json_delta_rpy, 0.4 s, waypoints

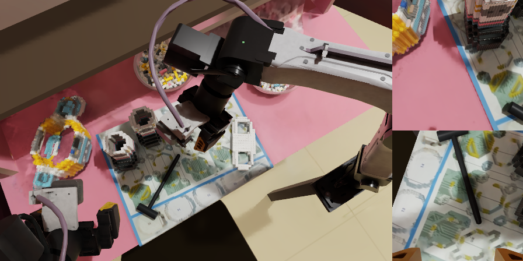R 257 22 181, -21 54 -82, 96 29 -5, 41. L 236 267 171, 53 -26 -80, -45 -89 0, 86. Camera 123 84 728, 25 -14 -96, -50 -87 0

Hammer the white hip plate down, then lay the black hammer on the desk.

{"right": {"position": {"x": 3.1, "y": 34.7, "z": -13.7}, "rotation": {"roll": -3.1, "pitch": -3.6, "yaw": 10.8}, "grip": 0.43}, "left": {"position": {"x": -4.0, "y": -4.1, "z": 22.8}, "rotation": {"roll": -1.6, "pitch": -2.8, "yaw": -3.9}, "grip": 0.93}}
